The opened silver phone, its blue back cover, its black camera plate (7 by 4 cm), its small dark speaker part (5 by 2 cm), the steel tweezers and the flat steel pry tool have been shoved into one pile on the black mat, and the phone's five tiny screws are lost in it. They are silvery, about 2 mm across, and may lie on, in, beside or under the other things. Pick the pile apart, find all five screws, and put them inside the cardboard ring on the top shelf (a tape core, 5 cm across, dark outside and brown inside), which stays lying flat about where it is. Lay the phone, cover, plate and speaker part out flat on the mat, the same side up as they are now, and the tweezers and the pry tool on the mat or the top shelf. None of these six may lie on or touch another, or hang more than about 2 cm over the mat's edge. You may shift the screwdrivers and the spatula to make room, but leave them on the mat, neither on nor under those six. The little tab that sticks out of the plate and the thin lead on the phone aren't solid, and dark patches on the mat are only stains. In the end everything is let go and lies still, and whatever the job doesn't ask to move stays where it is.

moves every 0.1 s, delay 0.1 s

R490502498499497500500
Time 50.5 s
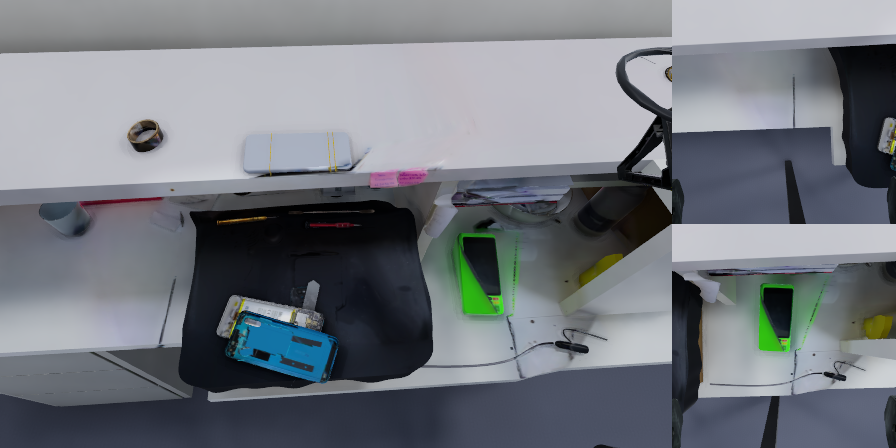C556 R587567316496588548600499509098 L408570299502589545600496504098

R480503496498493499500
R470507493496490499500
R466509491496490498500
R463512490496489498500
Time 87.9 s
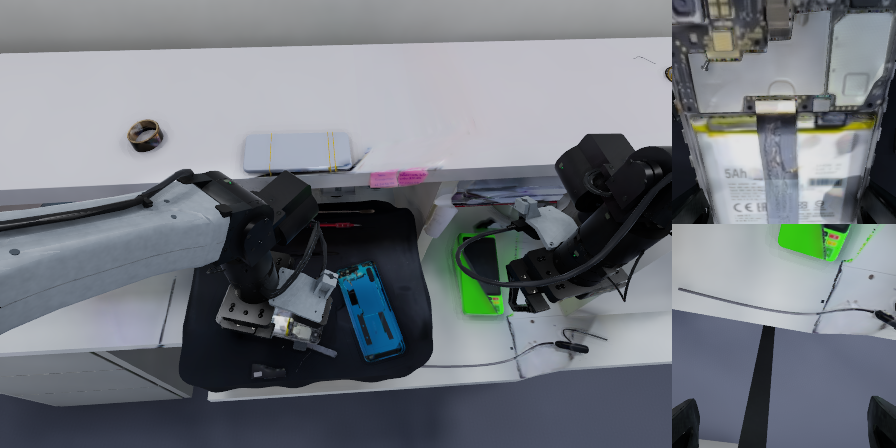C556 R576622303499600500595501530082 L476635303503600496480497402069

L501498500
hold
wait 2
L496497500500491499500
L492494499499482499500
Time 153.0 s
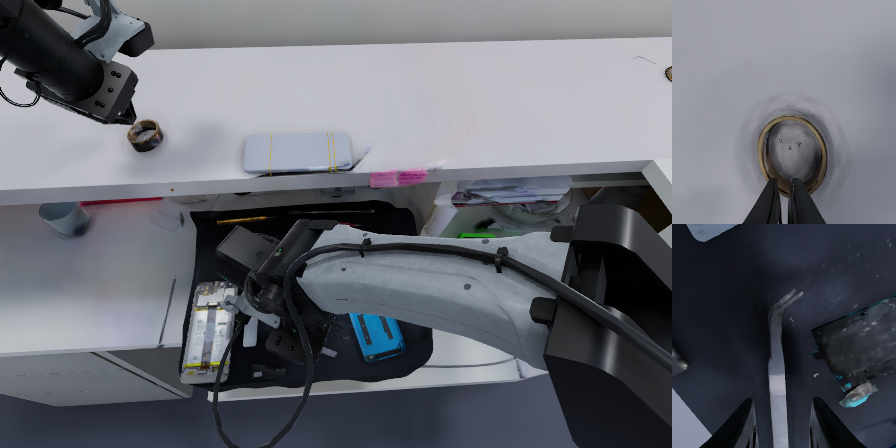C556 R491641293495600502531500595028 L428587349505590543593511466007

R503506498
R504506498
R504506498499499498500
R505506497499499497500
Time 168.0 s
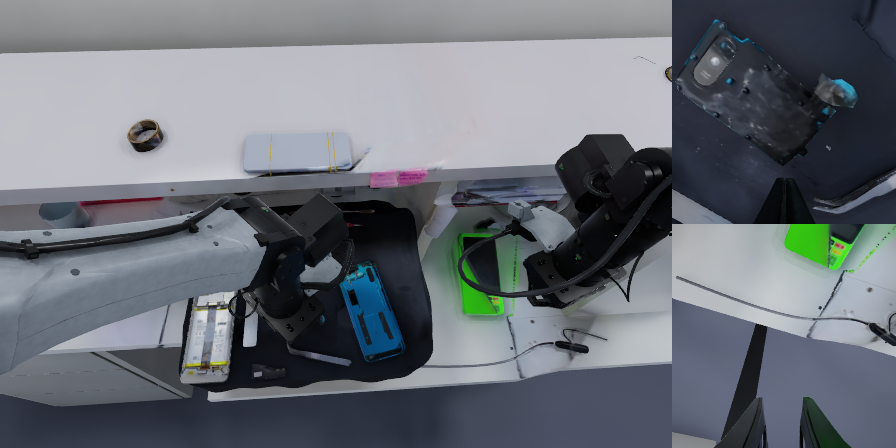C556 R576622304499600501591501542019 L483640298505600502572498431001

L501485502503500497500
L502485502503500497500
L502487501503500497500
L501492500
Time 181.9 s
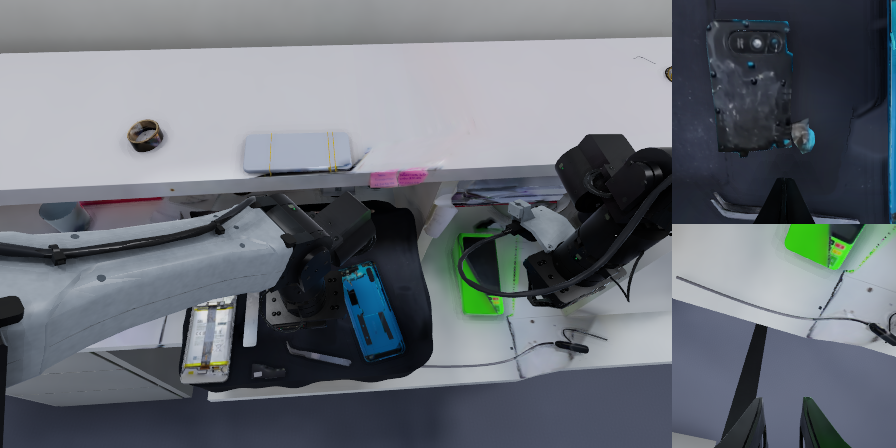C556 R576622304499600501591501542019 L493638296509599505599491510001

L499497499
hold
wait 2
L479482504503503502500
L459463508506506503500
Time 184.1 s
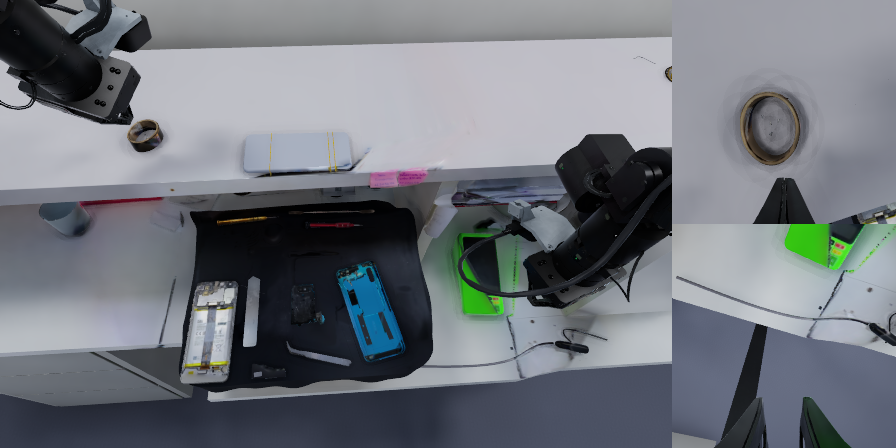C556 R576622304499600501591501542019 L430583346503590544595510471001

L497526518495505501500
L497524515496503500500
L496521513496501500500
L496521512496501499500
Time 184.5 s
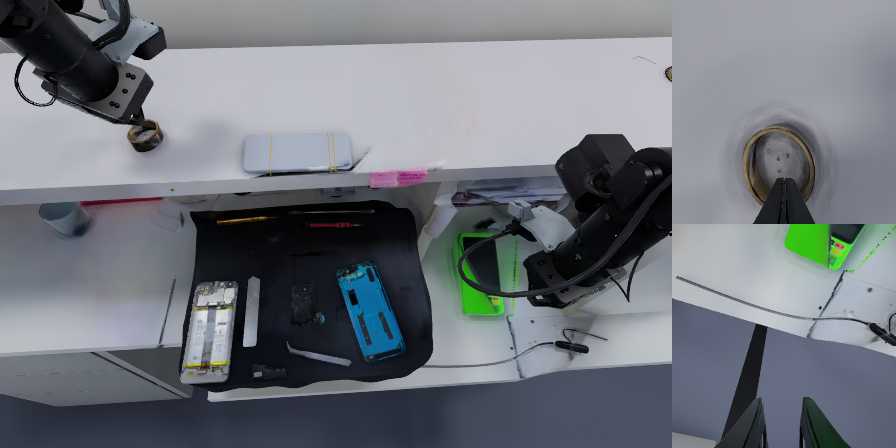C556 R576622304499600501591501542019 L430589351504592540593511466001

L496519511497501499500
L496516510
L496513509498500499514
L496513509498500499508
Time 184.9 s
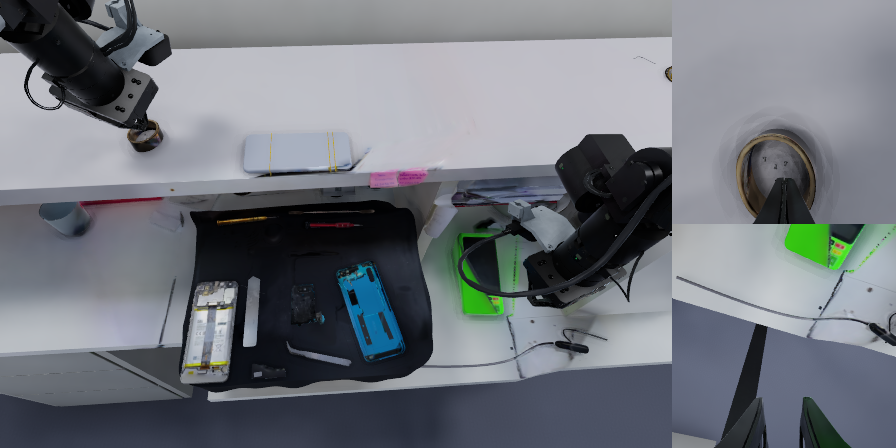C556 R576622304499600501591501542019 L430591351504592538593511465004

L496513509
L496513509
L496513509
L495513509
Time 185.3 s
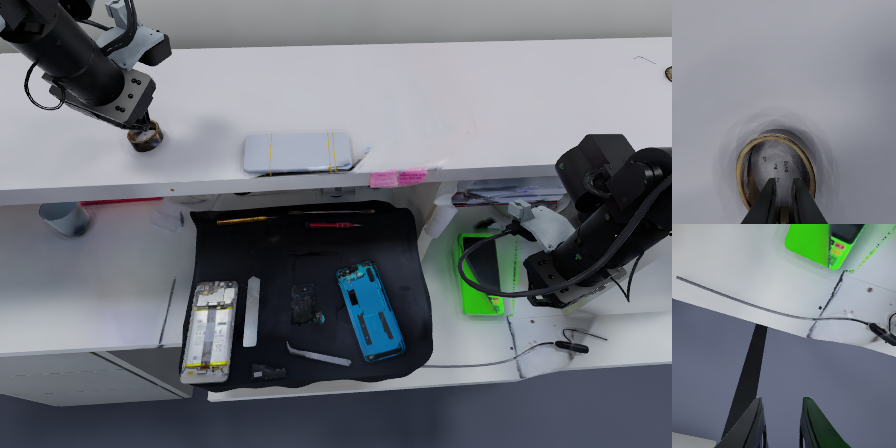C556 R576622304499600501591501542019 L430591351504592538593511465008

L496509508
L498492505503501499500
L500476501507501499500
L499472494508501499500
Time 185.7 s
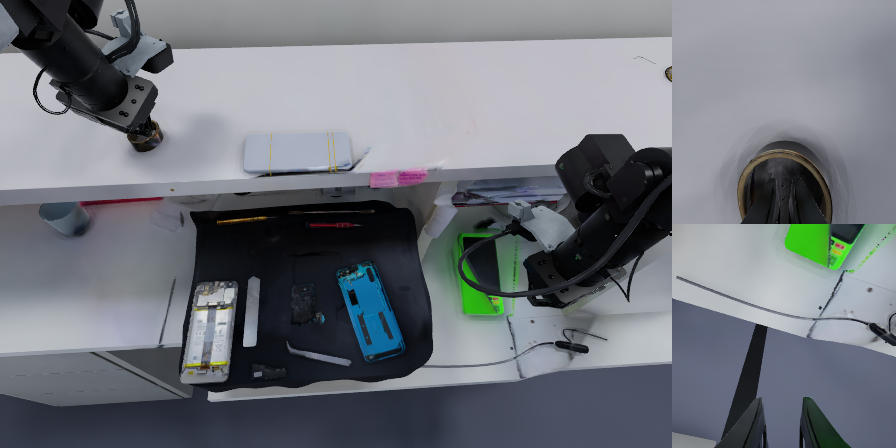C556 R576622304499600501591501542019 L429595353504593536593509465008

L496469488508500500500
L496472486506500500500
L497479488504500500500
L498489491
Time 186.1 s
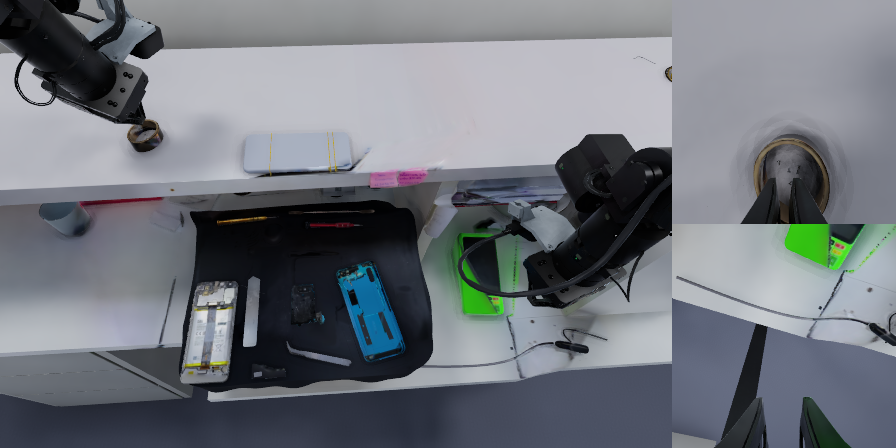C556 R576622304499600501591501542019 L429589352505591542593511466008

L499495492
L499495492
L499495492
L499493493
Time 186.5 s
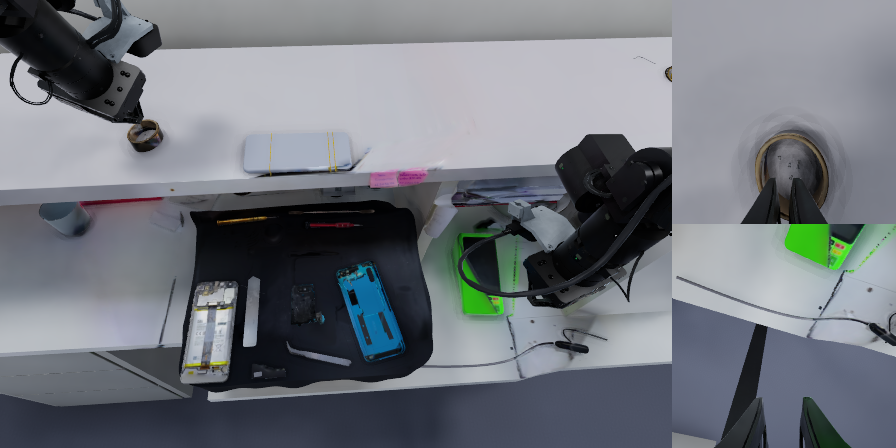C556 R576622304499600501591501542019 L429588352505591542593511465008

L499493495
L499495497
hold
L500502500
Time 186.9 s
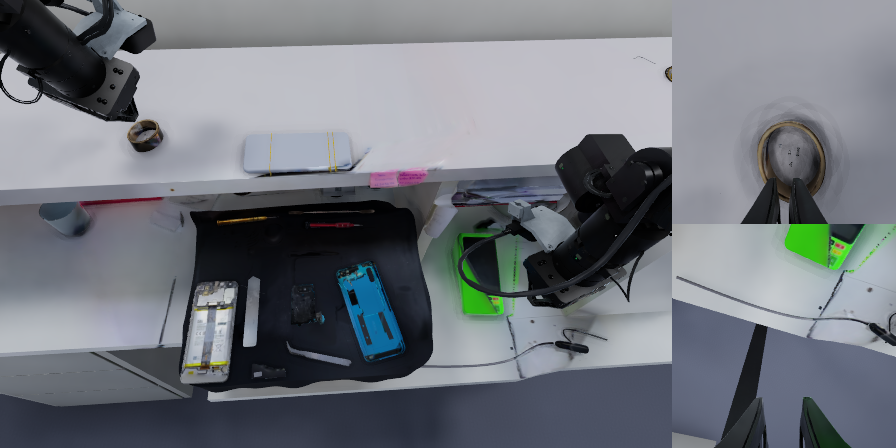C556 R576622304499600501591501542019 L428586350505590543593511466008

L500503500
L500502500
hold
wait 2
L494500491500500500517
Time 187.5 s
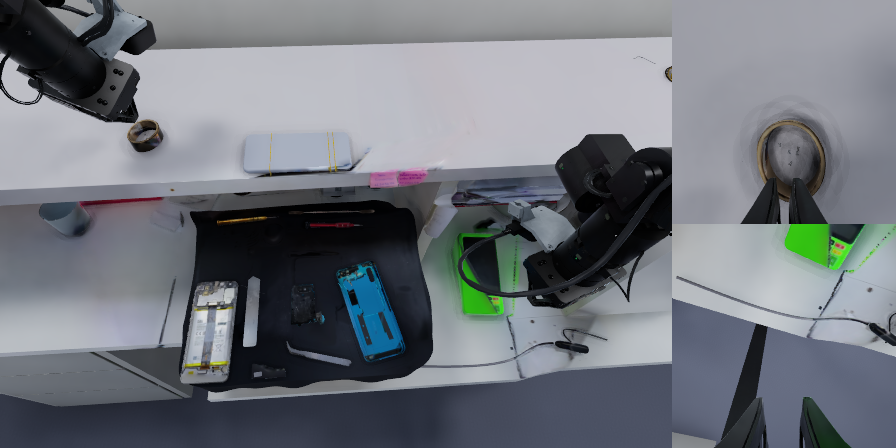C556 R576622304499600501591501542019 L428586350505590543593511466008

L487500482500500500517
L482496474501500500525
L481490472502500500518
L483490472502501500525
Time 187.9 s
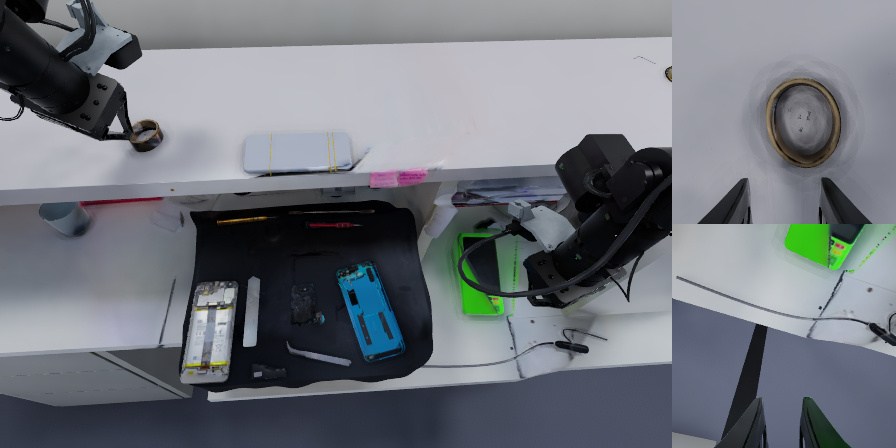C556 R576622304499600501591501542019 L424588344504591541594511467038

L484493474502502500517
L490497484501502500508
L497499493
hold
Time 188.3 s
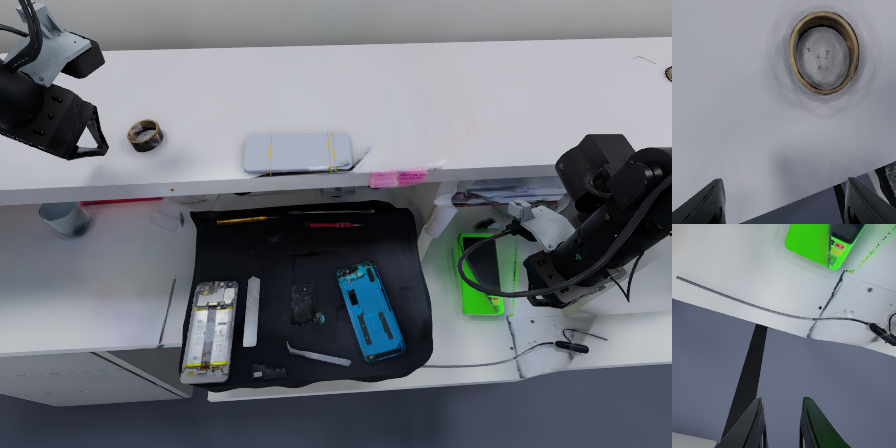C556 R576622304499600501591501542019 L418585336504590543594511467058

L502501500
hold
hold
hold
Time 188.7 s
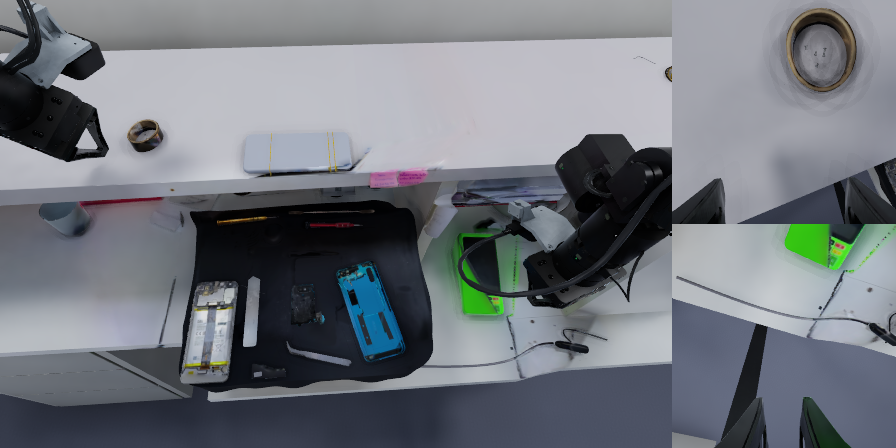C556 R576622304499600501591501542019 L418585336505590542593511466058

hold
hold
hold
hold
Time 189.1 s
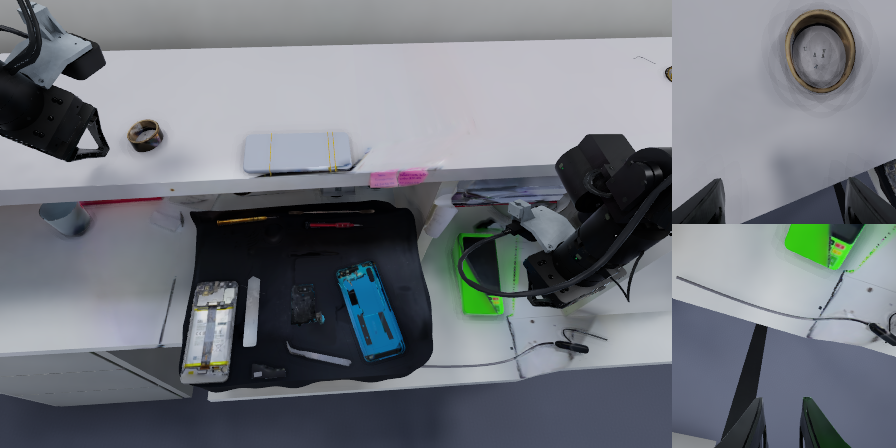C556 R576622304499600501591501542019 L418585336505590543593511466058

hold
hold
hold
hold
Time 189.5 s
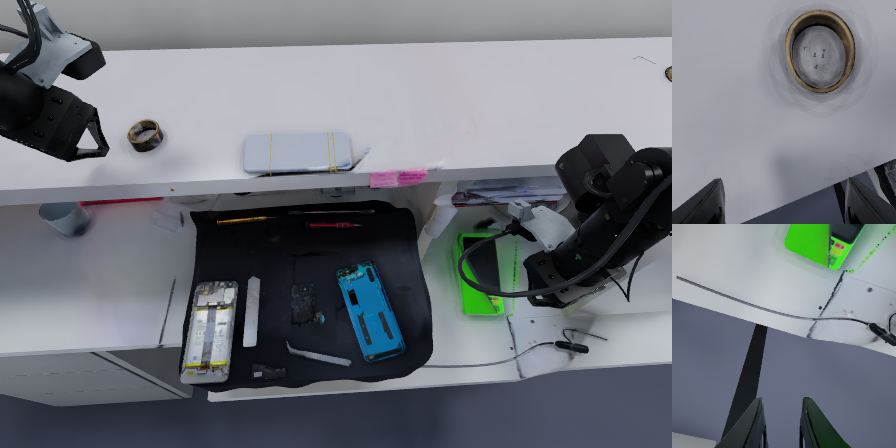C556 R576622304499600501591501542019 L418585336505590543593511466058

hold
hold
hold
hold
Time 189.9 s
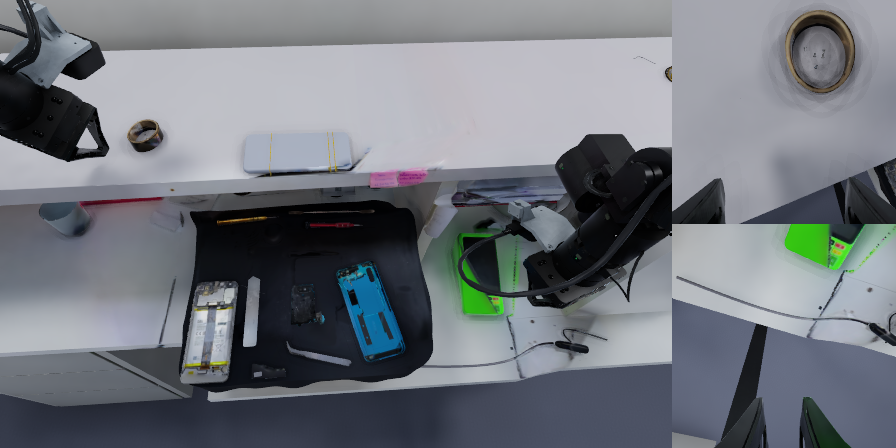C556 R576622304499600501591501542019 L418585336505590543593511466058

done
